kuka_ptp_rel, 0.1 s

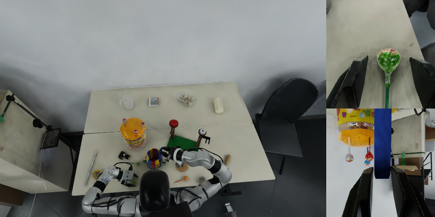R joints -78 -80 13 -28 -45 -61 21, 239 -27 283, 46 75 -47, -84 55 7, 17. L joints -18 79 -32 -6 -28 -14 -69, 159 139 17, -18 -73 -66, -97 23 2, 48. Camera -106 -13 1159, 57 -3 -82, -5 -100 0

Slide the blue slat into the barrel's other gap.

R: PTP_REL {A1 -2.81, A2 0.82, A3 2.23, A4 -0.01, A5 0.70, A6 -0.26, A7 2.15}
R: GRIP(0.0)
L: GRIP(47.7)
